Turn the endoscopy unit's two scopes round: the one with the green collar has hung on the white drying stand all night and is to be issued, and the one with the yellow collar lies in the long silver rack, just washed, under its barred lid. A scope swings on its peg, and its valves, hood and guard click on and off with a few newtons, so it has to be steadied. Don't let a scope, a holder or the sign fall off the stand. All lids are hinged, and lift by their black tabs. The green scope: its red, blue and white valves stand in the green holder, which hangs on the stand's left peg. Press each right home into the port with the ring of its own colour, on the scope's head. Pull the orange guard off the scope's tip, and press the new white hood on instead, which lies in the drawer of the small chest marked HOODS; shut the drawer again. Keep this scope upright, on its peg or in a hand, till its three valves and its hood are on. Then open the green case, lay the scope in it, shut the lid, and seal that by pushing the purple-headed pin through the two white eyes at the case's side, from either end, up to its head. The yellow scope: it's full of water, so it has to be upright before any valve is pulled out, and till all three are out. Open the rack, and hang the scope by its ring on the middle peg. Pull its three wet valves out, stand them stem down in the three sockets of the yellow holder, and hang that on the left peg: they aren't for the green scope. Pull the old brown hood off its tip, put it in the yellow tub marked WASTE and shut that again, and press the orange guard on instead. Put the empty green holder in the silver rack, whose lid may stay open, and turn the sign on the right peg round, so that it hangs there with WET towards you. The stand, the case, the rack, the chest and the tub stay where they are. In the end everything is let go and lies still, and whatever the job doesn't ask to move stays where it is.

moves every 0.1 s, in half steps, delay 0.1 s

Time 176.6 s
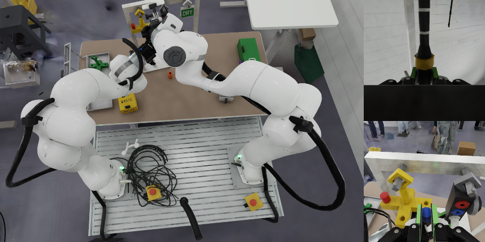C570 R465676427470543585594499534017e584654310 L479704440575479563436500576026e400654305

hold
hold
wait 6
R493502516
R487506534
R481506543
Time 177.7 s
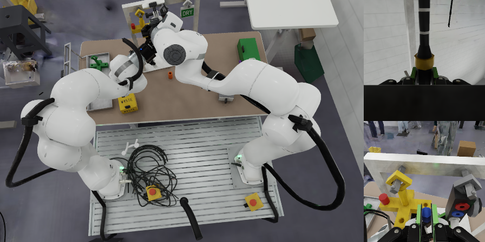C570 R464677432469544584594499535017e582655313 L479704440575479563436500576026e400654305

R484504537
R492498518
R496500511
R496502511
R496510509
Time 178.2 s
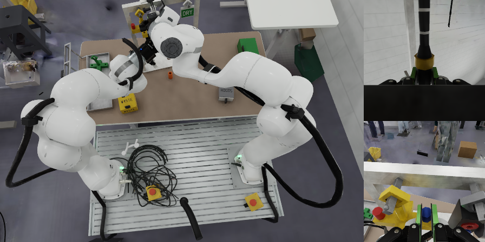C570 R462678437469544584594499535017e580656319 L479704440575479563436500576026e400654305

R497512505
R500512498
R500512498
R500514500
R502514500
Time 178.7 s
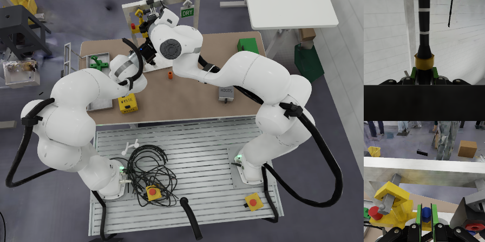C570 R461682437470544584594499534017e580656320 L479704440575479563436500576026e400654305

R500508500
R500502500
hold
hold
hold
R500500500500498500514
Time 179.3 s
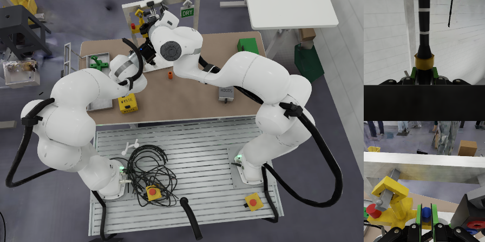C570 R461683437469544585594499535017e580656320 L479704440575479563436500576026e400654305

R500500502500498500508
R502500502500500500508
hold
R510492471
R521480448
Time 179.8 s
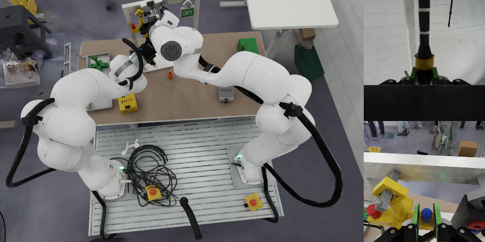C570 R462681434469543585594499535025e582655316 L479704440575479563436500576026e400654305

R534492443494496499500
R540510458487490499500
R545534482481484498500
R546538487479482499500
R528526489485488499500
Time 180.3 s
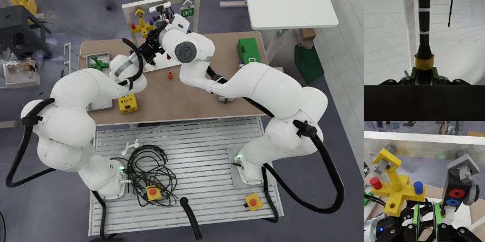C570 R473686426462554575590503544025e587653306 L479704440575479563436500576026e400654305

R521518491482486500500
R519524494478484501500
R520518498482486500500
R516514496484488502500
R511516493482486500500
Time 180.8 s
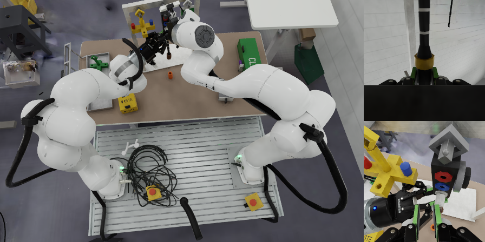C570 R477691424455564562585511551025e590653305 L479704440575479563436500576026e400654305

R516514498482484502500
R508506498490490500500
R503506497490492500500
R506508499488492501500
R509510502486488501500
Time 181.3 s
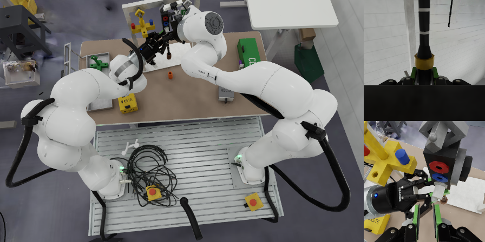C570 R480694424448572547579519558025e592653306 L479704440575479563436500576026e400654305

R507510503486490501500
R504508501488492503500
R500502502519462483500
R498500502548432467500
R496498501553426463500
